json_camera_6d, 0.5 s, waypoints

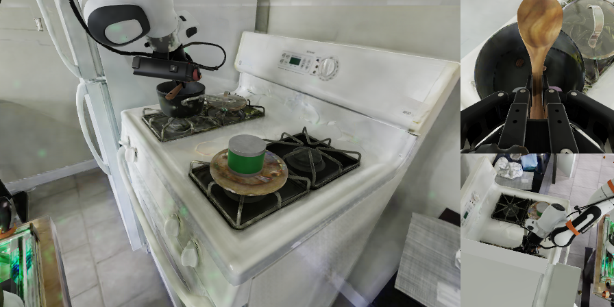R -155 -224 723, 3 35 94, 98 16 -9, 14. Camera 354, 4 -84 -53
{"arm": {"position": [-0.155, -0.224, 0.723], "rotation": [0.176, -0.926, 0.335, 0.984, 0.156, -0.087], "gripper": 0.014}}

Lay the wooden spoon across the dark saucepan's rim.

{"arm": {"position": [-0.145, -0.223, 0.725], "rotation": [0.160, -0.929, 0.333, 0.985, 0.125, -0.122], "gripper": 0.000}}
